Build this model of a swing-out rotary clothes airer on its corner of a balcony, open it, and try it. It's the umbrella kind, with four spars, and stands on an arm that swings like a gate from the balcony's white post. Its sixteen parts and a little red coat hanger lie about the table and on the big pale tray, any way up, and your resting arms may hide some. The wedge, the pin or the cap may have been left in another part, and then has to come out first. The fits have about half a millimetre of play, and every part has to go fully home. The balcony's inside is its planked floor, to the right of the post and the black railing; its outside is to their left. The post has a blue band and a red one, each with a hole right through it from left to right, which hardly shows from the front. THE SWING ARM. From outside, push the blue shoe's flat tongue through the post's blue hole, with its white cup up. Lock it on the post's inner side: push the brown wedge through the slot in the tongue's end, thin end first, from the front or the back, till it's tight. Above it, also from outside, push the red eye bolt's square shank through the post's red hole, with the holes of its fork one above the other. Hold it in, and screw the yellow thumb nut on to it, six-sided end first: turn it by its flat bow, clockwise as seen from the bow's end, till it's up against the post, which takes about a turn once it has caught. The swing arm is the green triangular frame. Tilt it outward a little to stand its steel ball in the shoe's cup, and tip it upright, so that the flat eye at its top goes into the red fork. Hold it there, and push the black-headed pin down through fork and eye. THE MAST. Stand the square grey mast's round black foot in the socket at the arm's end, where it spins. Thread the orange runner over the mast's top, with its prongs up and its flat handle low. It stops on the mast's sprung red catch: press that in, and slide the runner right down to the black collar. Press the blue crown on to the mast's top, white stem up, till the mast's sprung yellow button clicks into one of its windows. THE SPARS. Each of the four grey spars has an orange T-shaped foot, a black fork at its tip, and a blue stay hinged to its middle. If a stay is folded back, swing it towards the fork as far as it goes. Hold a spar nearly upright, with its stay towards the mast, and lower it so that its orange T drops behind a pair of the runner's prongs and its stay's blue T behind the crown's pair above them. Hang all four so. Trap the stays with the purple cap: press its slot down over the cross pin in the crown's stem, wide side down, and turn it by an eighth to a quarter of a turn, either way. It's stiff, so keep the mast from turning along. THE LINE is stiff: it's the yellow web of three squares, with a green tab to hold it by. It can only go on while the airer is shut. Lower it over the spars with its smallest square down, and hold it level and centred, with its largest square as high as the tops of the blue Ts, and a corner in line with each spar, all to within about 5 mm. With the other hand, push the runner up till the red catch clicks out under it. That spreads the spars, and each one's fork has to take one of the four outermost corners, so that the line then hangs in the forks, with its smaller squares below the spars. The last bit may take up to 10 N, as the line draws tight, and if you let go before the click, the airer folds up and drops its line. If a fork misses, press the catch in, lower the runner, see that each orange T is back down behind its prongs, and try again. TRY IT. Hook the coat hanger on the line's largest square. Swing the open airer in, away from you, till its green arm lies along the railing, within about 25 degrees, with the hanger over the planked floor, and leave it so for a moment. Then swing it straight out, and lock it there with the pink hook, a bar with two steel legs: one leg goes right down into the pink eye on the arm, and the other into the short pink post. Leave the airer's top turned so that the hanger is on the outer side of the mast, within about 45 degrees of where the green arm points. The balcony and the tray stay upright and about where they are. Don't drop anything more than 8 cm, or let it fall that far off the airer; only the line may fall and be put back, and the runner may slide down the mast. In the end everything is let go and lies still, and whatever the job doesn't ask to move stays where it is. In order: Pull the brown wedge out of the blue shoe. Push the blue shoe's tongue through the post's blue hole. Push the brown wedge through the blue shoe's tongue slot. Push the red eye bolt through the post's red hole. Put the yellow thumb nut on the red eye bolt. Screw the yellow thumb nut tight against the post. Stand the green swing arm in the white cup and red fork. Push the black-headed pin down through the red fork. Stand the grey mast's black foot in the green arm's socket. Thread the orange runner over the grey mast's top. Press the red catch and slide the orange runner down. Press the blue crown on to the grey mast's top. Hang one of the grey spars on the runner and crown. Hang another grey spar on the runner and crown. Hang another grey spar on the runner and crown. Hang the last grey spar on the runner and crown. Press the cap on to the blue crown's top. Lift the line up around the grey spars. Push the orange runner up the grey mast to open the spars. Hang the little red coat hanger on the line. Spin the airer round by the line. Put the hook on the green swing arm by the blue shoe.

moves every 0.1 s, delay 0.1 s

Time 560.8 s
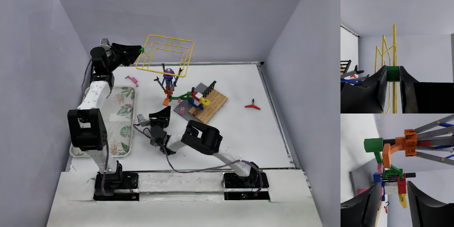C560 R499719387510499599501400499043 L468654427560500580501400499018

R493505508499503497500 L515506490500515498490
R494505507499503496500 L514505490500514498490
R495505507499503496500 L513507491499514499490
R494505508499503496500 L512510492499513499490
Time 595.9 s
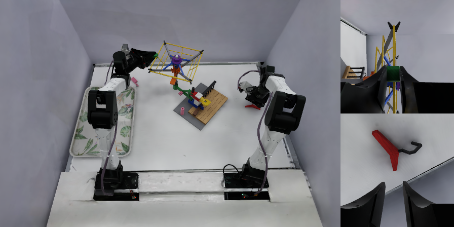C560 R627731400506598518545481587029 L482678445566501575501400500018

R503519508
R503518509503500500500
R503516508
R502514508
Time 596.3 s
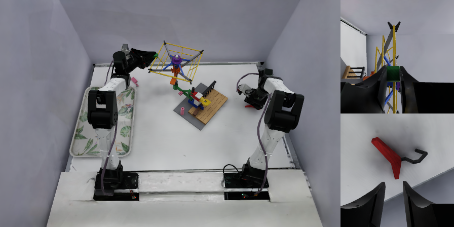C560 R628736400506598518545481587029 L482678445566501575501400500018

R502513507
R501512507
R501513507
R501513506
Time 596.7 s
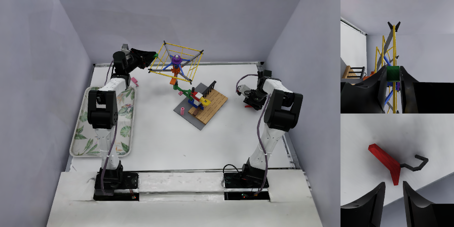C560 R628739401506598519545481587029 L482678445566501575501400500018

R501510505
R500507504
R500504505
R500503504
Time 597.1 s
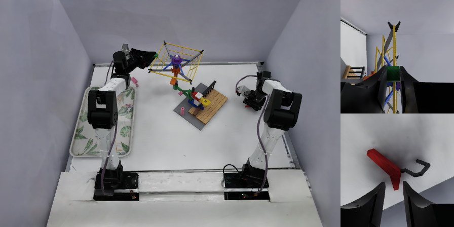C560 R628741402506598519545481587029 L483678445566501575501400500018

R500503504
R500503504
R500504503
R500503502
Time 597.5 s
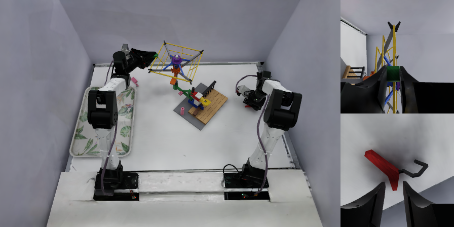C560 R628741402506598520545480587029 L483678445566501575501400500018

R500502501
hold
hold
R500500501500500500471
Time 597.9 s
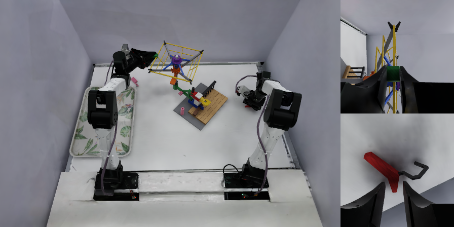C560 R628742403506598520545480587029 L483678445566501575501400500018

R500500501500499500470
R500500501500499500481
R500500500500500500488
R500500501500499500488
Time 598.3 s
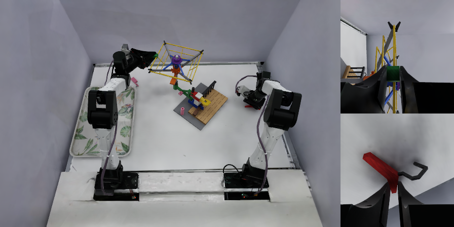C560 R628742403506598520545480587013 L483678445566501575501400500018

R500500500500499500488
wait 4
R499482504502499500490
R498464509504498500490
R488448513508495504490
R478432518513491507490
R468432519517488510490
R461436520520486512490
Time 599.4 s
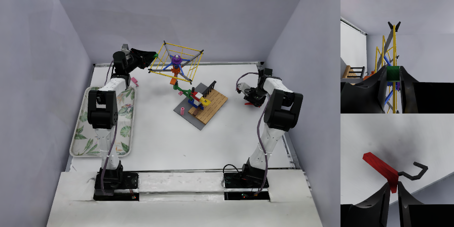C560 R626736405500597524543478588013 L483678445566501575501400500018

R456447522521484513490
R452459521521483514490
R452468520521483514490
R453470520523483514490
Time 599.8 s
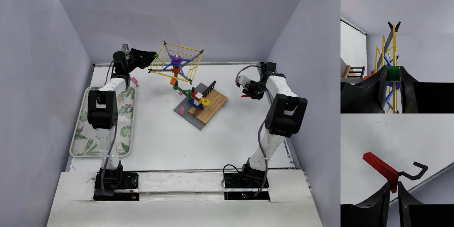C560 R616724410485591538535469588013 L483678445566501575501400500018

R454466522525483514490
R454461523527483514490
R455457523529483514490
R455456522530483513490
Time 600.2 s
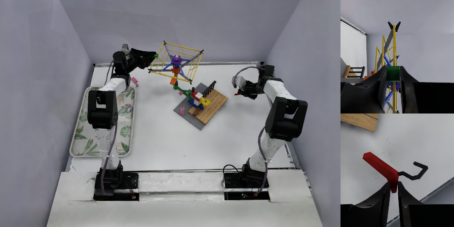C560 R605722413467581549529459587013 L483678445566501575501400500018

R455455519530483513490
R455454518530483513490
R456452516530483512490
R456450514530483512490
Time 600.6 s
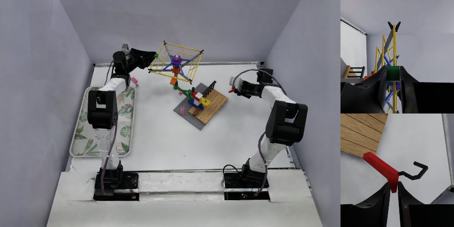C560 R594718416451565558524446581013 L483678445566501575501400500018

R456448510530482512490
R456447508530482512490
R456446504530481511490
R456445501530481511490
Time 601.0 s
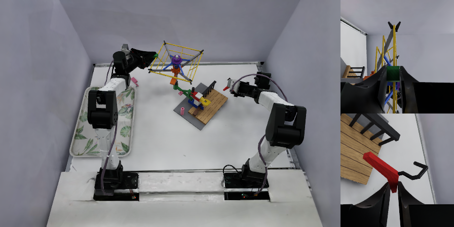C560 R584712418436546562519432571013 L483678445566501575501400500018

R455443498529480510490
R455441495529480509490
R453441492529479508490
R452443489529479507490
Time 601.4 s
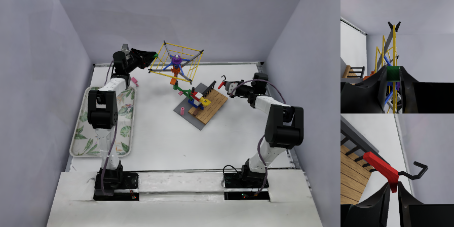C560 R573704418423527558515420557013 L483678445566501575501400500018

R450446486528479506490
R450449485526479505490
R462459487520484504490
R465468491516487503490
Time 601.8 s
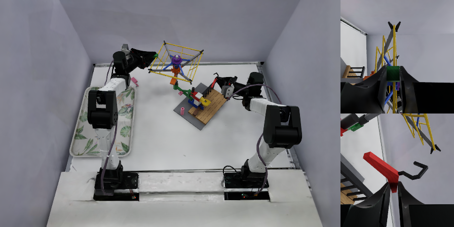C560 R559693416412511546510409540013 L483678445566501575501400500018

R468477494512490503490
R467483496510492503490
R469485497508493502490
R476484499507495502490
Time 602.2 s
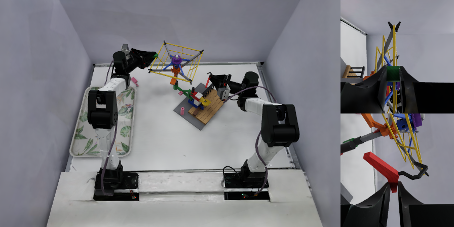C560 R549689414407504537508405530013 L483678445566501575501400500018

R483484500506497502490
R486485503505498502490
R487487505504499501490
R487487506503500501490
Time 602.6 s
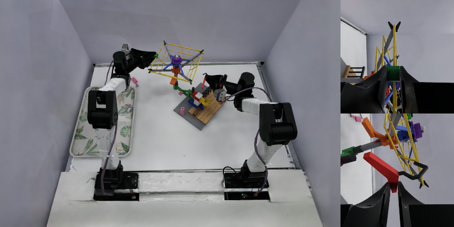C560 R545688413406503533507404528013 L483678445566501575501400500018

R487485507503501501490
R488485508503501501490
R488486509503502501490
R491487509502502501490
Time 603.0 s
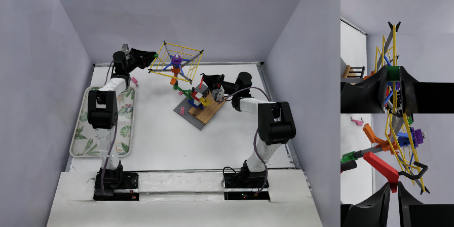C560 R542688413405502531506404527013 L483678445566501575501400500018

R494487508502503501490
R496487508502503501490
R498487507502503501490
R497487507502502501490
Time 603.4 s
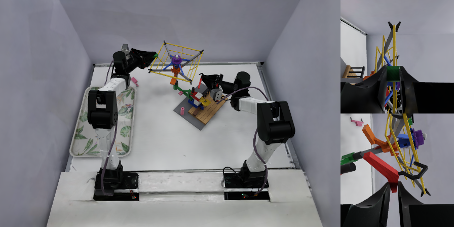C560 R540688413405503531506404527013 L483678445566501575501400500018

R497487507502502501490
R497488506
R498493503
R500498501
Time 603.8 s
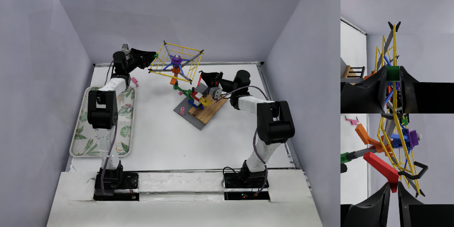C560 R540685415405501532507403525013 L483678445566501575501400500018

hold
hold
hold
hold
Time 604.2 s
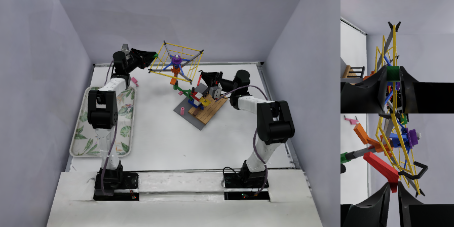C560 R540685415406501533508404526013 L483678445566501575501400500018

R497499501501500501490
R493499502
R490499503
R487500504
R488500506
R489501507
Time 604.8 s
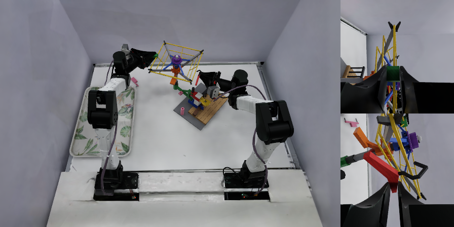C560 R537685415405501533508404526013 L483678445566501575501400500018

R491503507
R492505506
R494507504
R496507504503500501490
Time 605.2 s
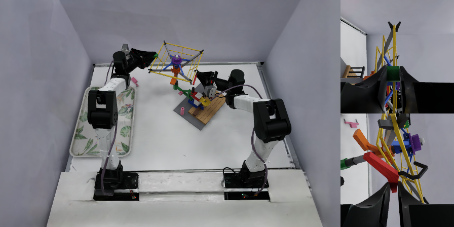C560 R534686417406501533508404527013 L483678445566501575501400500018

R497506503504500501490
R498506502504500501490
R498504501503500501490
R498502500
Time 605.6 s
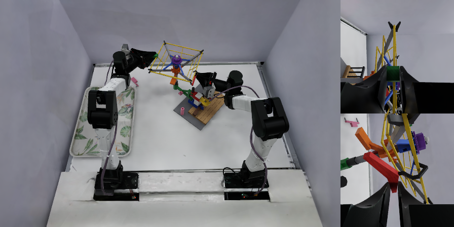C560 R533688418406501533509404526013 L483678445566501575501400500018

R498502500
R499503499
R499503500
R499504499
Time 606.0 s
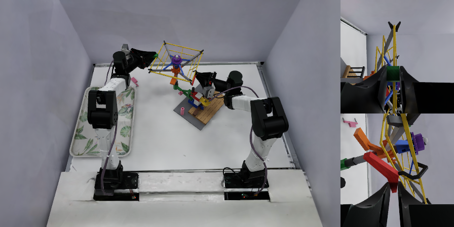C560 R533688418406500533509404525013 L483678445566501575501400500018

R499503499
R500503499
R501503499
R501504499
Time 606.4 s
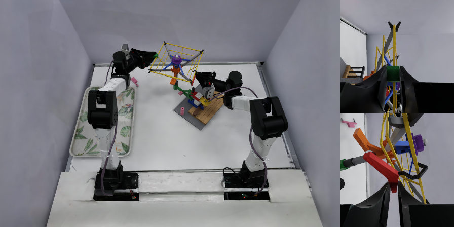C560 R533688418406499533509403523013 L483678445566501575501400500018

R501504499
R501504499
R501504499
R501502500
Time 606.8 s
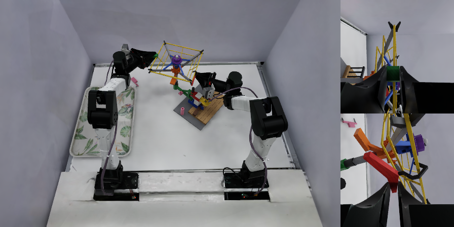C560 R533688418406499533509403524013 L483678445566501575501400500018

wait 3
R501501500
R500502500
R500502500499500499514
R500502500499500499513
R500502500500500499512
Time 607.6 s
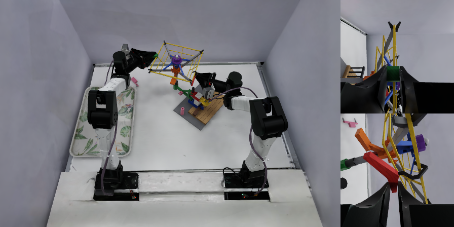C560 R533689417406499533509403524018 L483678445566501575501400500018

hold
hold
hold
hold
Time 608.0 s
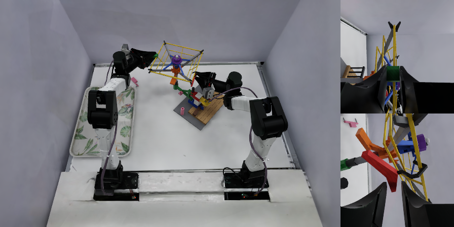C560 R533689417406499533509403524024 L483678445566501575501400500018

R506500499
R512499497
R519498494
R523496492
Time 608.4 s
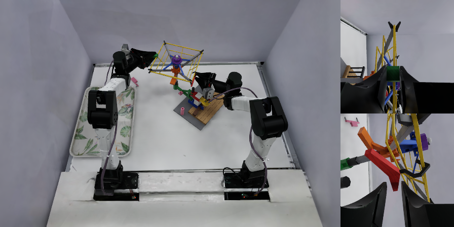C560 R533691417406500533508404525024 L483678445566501575501400500018

R520490491
R516485490504499501500
R511481489505498501500
R510481489505498501500
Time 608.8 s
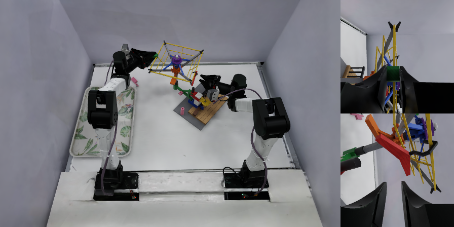C560 R540694417406502535508405529024 L483678445566501575501400500018

R510481491506497501500
R511481491506498501500
R511482491506498501500
R510482491506498501500
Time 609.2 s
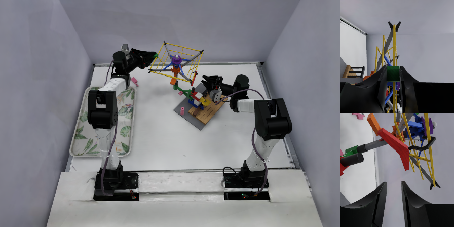C560 R543694415406503535508405529024 L483678445566501575501400500018

R507480492506497501500
R504479493506497501500
R501480493506497501500
R501480494506498501500
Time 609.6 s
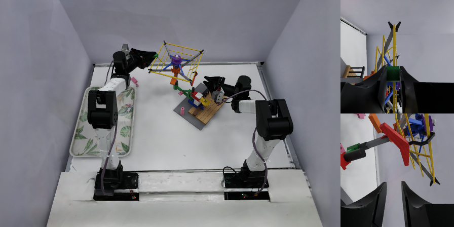C560 R545695415406503535508405529024 L483678445566501575501400500018

R501480494506498501500
R501481495506498501500
R501482495505498501500
R501489497503499501500
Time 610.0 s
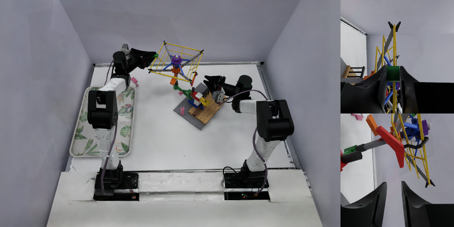C560 R545691414406501534508404526024 L483678445566501575501400500018

R500497499
hold
R500504501
R500504501
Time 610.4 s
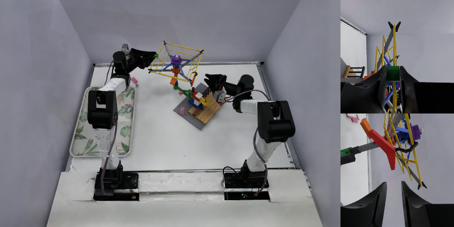C560 R545688413406499533509403523024 L483678445566501575501400500018

R500504501
R500504501
R500504501
R500504501
R500503501
R500503501
R500503501
R500503501
R500503501
R504492491503503499500
R507481482506506498500
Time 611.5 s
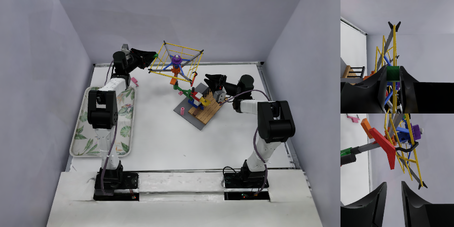C560 R545689413406499533509403524024 L483678445566501575501400500018

R508477479507507498500
R511463475513510497500 L501500501
R514462473515512496500 L502500502
R512476478510511497500 L502500502
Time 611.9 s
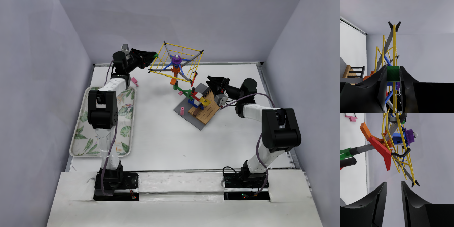C560 R547684406407499538509402519024 L483678445566501575501400500018

R514481476510512496500 L504500504
R516486475510513495500 L506499506
R518494471509514494500 L509497509
R518492472510514494500 L512496511501501499490
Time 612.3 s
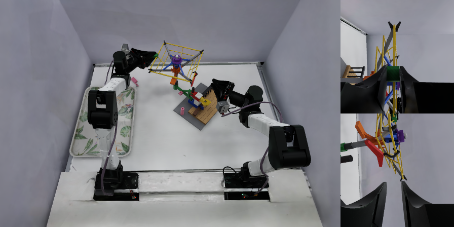C560 R550679396411498547507401510024 L483678445566501575501400500018

R517495477510513494500 L515496514
R517502481507513494500 L517495515
R515507485505512494500 L519495516501500498490
R514508487504511495500 L521495516
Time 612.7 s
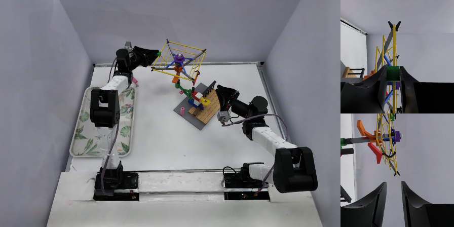C560 R555678387417498555503400501024 L487678448567501574502400500018

R512508491504509495500 L522495516501500498490
R511509494502508496500 L523495515
R508506498502506497500 L523496513501500498490
R505502500502504497500 L524495512
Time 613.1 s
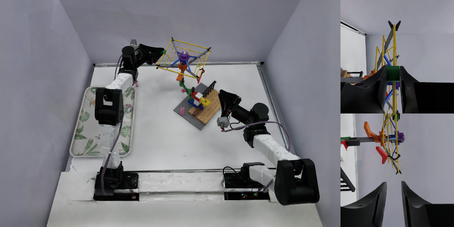C560 R558681383421500561500400500024 L493678452568501573502400500018

R503499501503503498500 L524496510501501498490
R503497501503502498500 L525496509
R502496501503502499500 L525497507
R502496501503501499500 L525497506
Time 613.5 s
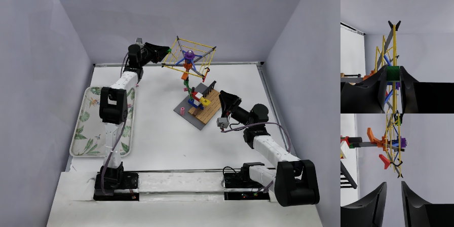C560 R558682383422501563499400500024 L500678454569501573502400500018

R501496500 L526498504500501498490
R501497500 L526499503
R500497500 L526499501
R500497500 L527500500
